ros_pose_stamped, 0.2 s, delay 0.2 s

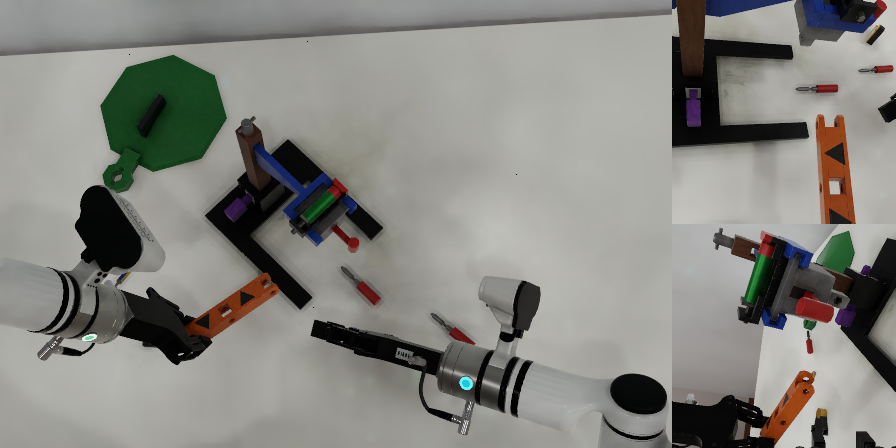R 269 -11 115, 40 85 -35, 7 -41 -91, 26. L 279 141 120, -4 -39 -92, -83 -50 25, 22. Camera 111 -3 1038, 29 -3 -96, -9 -100 0
right_pose: {position: {x: 0.2688, y: -0.0109, z: 0.1151}, orientation: {x: -0.819, y: 0.079, z: -0.191, w: 0.535}}
right_gripper: {position: 0.0265}
left_pose: {position: {x: 0.2792, y: 0.1405, z: 0.1199}, orientation: {x: 0.862, y: -0.465, z: 0.075, w: 0.187}}
left_gripper: {position: 0.0225}

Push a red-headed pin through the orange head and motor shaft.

right_pose: {position: {x: 0.2711, y: -0.0389, z: 0.0994}, orientation: {x: -0.856, y: -0.009, z: -0.270, w: 0.440}}
right_gripper: {position: 0.0263}
left_pose: {position: {x: 0.2788, y: 0.1404, z: 0.1200}, orientation: {x: 0.862, y: -0.465, z: 0.075, w: 0.187}}
left_gripper: {position: 0.0000}
